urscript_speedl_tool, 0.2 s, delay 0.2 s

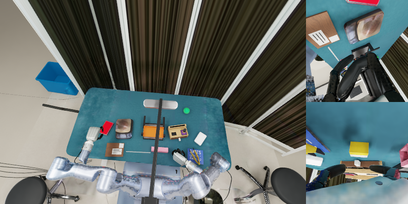R 234 1296 357, 18 69 70, -98 9 17, 45, tips -11 90 124, -24 128 146, -25 78 85, -39 80 71, -56 81 63. L -375 1164 458, 64 72 28, 7 -42 91, 14, tips 28 96 115, 54 113 138, 40 78 77, 54 79 64, 69 81 54. Camera 1346, 1 84 54, 100 -2 0

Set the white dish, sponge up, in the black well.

speedl(in_tool([0.002, 0.001, 0.003, 0.00, 0.00, 0.00]), a=5) # right
rq_move(120) # right
set_thumb([0.000, 0.000, 0.000]) # right
set_index([0.000, 0.000, 0.000]) # right
set_middle([0.000, 0.000, 0.000]) # right
set_ring([0.000, 0.000, 0.000]) # right
set_little([0.000, 0.000, 0.000]) # right
speedl(in_tool([0.000, 0.000, 0.000, 0.00, 0.00, 0.00]), a=5) # left
rq_move(205) # left
set_thumb([0.000, 0.000, 0.000]) # left
set_index([0.000, 0.000, 0.000]) # left
set_middle([0.000, 0.000, 0.000]) # left
set_ring([0.000, 0.000, 0.000]) # left
set_little([0.000, 0.000, 0.000]) # left
